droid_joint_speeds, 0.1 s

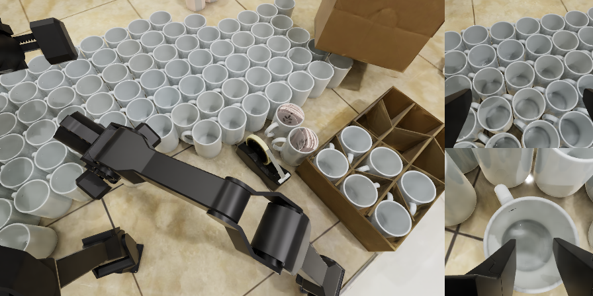R joints 69 124 109 -44 6 11, 216 266 116, 29 42 -86, 83 -56 0, 28. L joints 25 78 95 -60 -1 -1, 322 381 336, 66 32 -68, 44 -90 0, 86. Camera 32 0 642, 42 4 -91, 10 -99 1

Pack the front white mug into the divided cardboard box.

[-0.03, 0.24, 0.06, 0.17, -0.01, -0.02, 0.68, 0.00, 0.00, 0.00, 0.00, 0.00, 0.00, 0.00]
